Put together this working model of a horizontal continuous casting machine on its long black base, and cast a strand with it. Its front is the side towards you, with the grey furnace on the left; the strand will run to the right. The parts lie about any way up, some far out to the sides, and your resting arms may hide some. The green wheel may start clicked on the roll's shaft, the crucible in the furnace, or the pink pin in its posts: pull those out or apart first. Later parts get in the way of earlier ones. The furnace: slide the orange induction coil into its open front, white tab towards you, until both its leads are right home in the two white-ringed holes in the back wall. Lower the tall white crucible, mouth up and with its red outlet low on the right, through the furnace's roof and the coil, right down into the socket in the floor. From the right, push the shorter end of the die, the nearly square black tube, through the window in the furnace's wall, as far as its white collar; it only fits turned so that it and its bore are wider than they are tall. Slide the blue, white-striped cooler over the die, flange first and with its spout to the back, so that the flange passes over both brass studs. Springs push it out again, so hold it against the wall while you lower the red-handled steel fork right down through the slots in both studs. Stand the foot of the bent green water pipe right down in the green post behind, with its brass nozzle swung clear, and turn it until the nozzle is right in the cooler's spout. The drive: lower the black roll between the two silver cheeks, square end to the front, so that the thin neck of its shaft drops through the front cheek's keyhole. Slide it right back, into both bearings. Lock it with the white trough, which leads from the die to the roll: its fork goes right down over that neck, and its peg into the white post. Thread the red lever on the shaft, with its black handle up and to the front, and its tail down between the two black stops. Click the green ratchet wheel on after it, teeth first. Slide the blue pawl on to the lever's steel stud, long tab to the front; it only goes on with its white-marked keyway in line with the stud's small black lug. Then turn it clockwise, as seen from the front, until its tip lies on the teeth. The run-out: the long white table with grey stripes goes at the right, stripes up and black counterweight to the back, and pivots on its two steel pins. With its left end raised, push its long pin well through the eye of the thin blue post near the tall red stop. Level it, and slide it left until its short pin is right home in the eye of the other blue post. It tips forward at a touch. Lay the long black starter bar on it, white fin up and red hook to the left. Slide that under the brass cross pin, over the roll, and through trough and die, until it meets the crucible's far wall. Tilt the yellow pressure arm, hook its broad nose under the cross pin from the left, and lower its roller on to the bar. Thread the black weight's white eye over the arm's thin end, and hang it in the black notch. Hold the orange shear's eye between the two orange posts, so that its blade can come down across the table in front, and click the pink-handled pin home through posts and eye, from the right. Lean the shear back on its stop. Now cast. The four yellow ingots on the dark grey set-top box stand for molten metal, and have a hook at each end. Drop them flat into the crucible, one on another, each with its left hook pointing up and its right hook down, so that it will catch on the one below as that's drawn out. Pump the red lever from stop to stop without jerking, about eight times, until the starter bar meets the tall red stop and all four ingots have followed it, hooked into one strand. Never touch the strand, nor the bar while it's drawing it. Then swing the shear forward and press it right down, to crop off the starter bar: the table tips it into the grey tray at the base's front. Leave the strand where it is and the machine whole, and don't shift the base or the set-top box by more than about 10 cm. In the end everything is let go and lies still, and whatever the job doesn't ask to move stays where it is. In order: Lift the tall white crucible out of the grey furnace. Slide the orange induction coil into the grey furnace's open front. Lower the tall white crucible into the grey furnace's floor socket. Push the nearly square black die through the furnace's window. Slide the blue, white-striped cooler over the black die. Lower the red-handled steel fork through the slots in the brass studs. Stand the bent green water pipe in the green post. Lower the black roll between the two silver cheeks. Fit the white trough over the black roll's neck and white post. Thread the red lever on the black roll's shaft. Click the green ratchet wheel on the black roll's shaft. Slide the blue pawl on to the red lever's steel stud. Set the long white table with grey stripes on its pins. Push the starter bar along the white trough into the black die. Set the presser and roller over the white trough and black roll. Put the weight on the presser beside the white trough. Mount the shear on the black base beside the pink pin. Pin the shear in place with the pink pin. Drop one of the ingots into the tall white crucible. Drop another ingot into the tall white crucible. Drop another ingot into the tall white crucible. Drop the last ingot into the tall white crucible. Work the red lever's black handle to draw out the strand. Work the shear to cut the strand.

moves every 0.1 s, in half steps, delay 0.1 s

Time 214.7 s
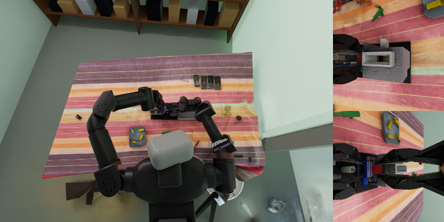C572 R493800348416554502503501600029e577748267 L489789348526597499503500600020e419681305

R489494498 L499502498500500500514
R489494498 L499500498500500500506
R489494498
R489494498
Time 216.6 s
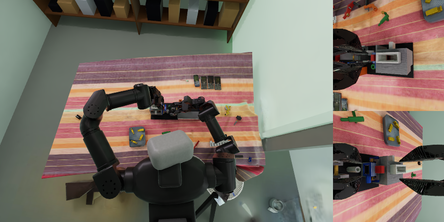C572 R498796348415553502502500600029e581747266 L489774348530596501505498600034e413673303

R516490498 L518480501504502492500
R520488500 L522474503504502492500
R520490500 L524472502503504490500
R520490500 L524474505503504490500
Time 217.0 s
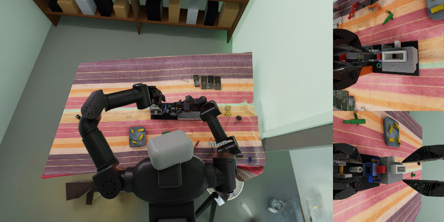C572 R501795348415553502502500600029e583747266 L492770349534594502506496600034e412672302

R519490498 L521476504504502492500
R517488499 L524474505504502492500
R516490501 L522476503504504492500
R510494500 L521480494512506489500
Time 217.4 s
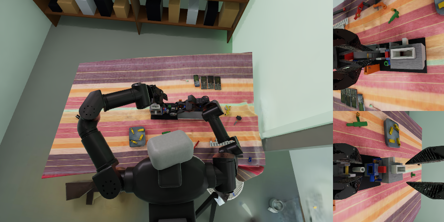C572 R505793348415553502502500600029e585746265 L497766349540592503508493599034e410672301

R504498499 L522484486519508488500
L519488478519510488500
L513498475518510491500
L502510473521508494500
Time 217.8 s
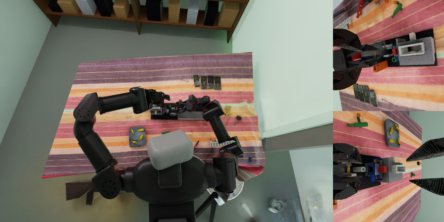C572 R505792348415553502502500600029e585746265 L500763347547587513512479597034e405672299

L499518468519508495500
L498516471513506498500
L496516475512506499500
L495518476514506499500
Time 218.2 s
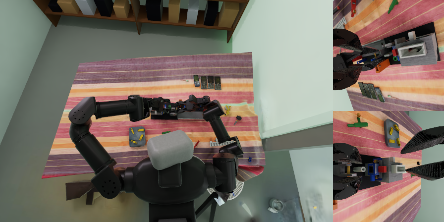C572 R506792348415553502502500600029e585746265 L500766343550584522516466593034e400674296

L492522473514504499500
L493522470514506499500
L492518476512504499500
L492520476510504500500
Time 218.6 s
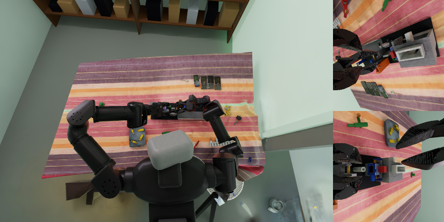C572 R506792348415553502502500600029e585746265 L499769339552580530519455588034e397676294

L490520477513504500500
L491522474513504500500
L489524473513504500500
L491524474513504500500
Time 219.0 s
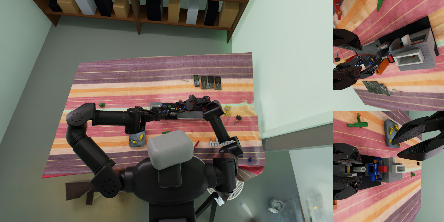C572 R506792348415553502502500600029e585746265 L498772336553576537521446582034e394678292

L493518480506502501500
L493516480506504501500
L491516484513504500500
L488524474513504500500
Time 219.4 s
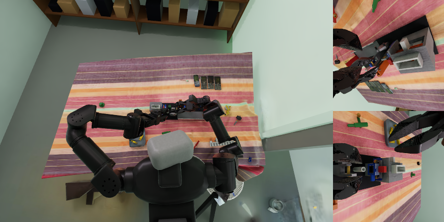C572 R506792348415553502502500600029e585746265 L497775333554573541523440577034e393681291

L489524473513504500500
L488524474511504502500
L493518480506502501500
L493518480507502500500e492520493
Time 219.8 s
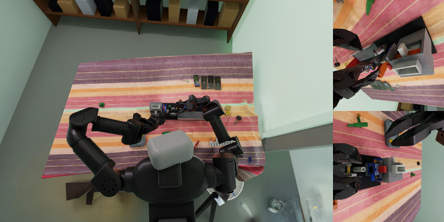C572 R506792348415553502502500600029e585746265 L495779328555569547525433570034e392684290

L491518482512504499500
L487526472510504500500
L486524475511504502500
L488524474511504502500
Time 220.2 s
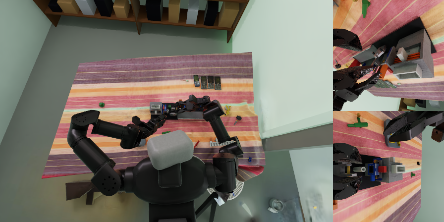C572 R506792348415553502502500600029e585746265 L493782325557564551526427563034e391687289

L493518478508504501500
L493520478507504502500e515498513
L491518479510506500500e521494517
L486522475511506502500
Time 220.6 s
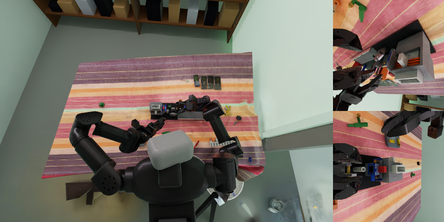C572 R506792348415553502502500600029e585746265 L492785321559560554527422556034e392690290

L483524478511506502500
L486524475511506502500e525504519
L486522478510504503500e531500524
L485522481508506504500
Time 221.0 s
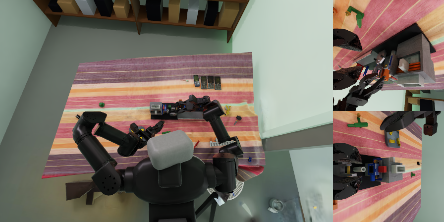C572 R506792348415553502502500600029e585746265 L489789317561555557529417548034e396691293

L484520482508506501500
L481522479508506501500e529506518
L483522478510506503500e538506524
L486520478510508503500
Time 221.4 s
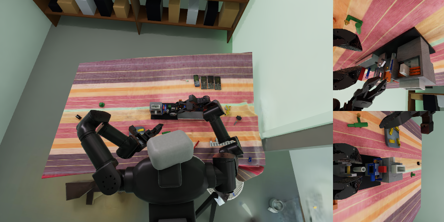C572 R506792348415553502502500600029e585746265 L487792313563550558530414541034e400692296

L483522478510508503500
L485518481507506502500e525514513
L485518481507506502500e531508517
L485516481507508502500
